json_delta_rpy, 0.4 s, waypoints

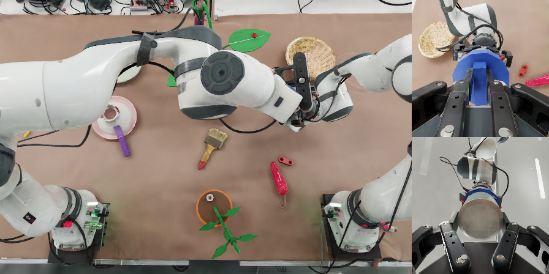R 277 -232 376, -27 56 78, -94 1 -33, 65. L 254 -191 444, 31 -56 -77, -95 -12 -29, 16. Camera -84 17 1053, 35 1 -94, 0 -100 -1

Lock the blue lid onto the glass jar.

{"right": {"position": {"x": 0.0, "y": 0.0, "z": 0.1}, "rotation": {"roll": 0.0, "pitch": 0.0, "yaw": 0.1}, "grip": 0.91}, "left": {"position": {"x": 0.9, "y": -2.1, "z": -2.7}, "rotation": {"roll": 0.6, "pitch": 0.8, "yaw": -0.8}, "grip": 0.01}}
